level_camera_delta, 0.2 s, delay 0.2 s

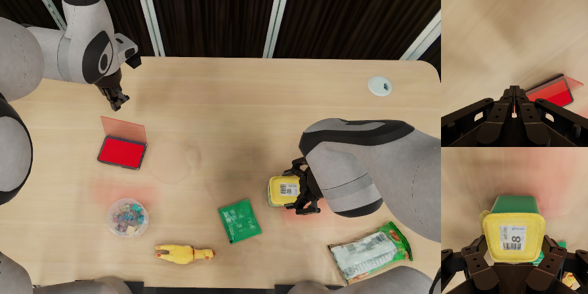R 180 836 214, -48 87 5, 1 6 -100, 72. L -287 802 446, -8 98 -16, 75 -5 -65, 1. Camera 900, 0 93 37, 100 0 0

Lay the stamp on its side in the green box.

R494505505494500493478 L500500500500500500499
